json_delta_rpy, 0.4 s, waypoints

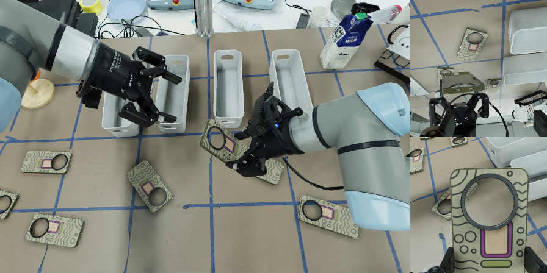R 415 -60 188, 11 66 -74, 94 -30 -13, 77. L 485 57 308, -4 -75 -66, 99 -10 6, 88. Camera 224 -14 693, 42 4 -91, -2 -100 -5

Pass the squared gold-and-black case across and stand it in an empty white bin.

{"right": {"position": {"x": 66.0, "y": 11.0, "z": 34.9}, "rotation": {"roll": 7.5, "pitch": -10.4, "yaw": 16.8}, "grip": 0.42}, "left": {"position": {"x": -6.3, "y": -16.4, "z": -5.0}, "rotation": {"roll": -3.3, "pitch": 3.8, "yaw": 5.7}}}
